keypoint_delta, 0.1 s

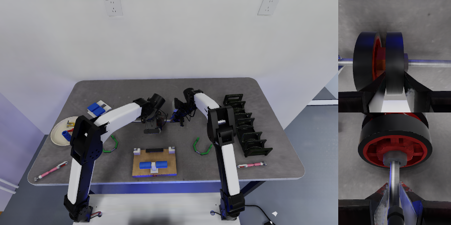R 11 757 580, -67 74 -5, -3 4 100, 14. L -93 715 556, -2 88 47, -100 0 -5, 24. Camera 815, 0 76 64, 100 0 0

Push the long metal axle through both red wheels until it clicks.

R494498498494493508494492480 L502501499524500500477500497
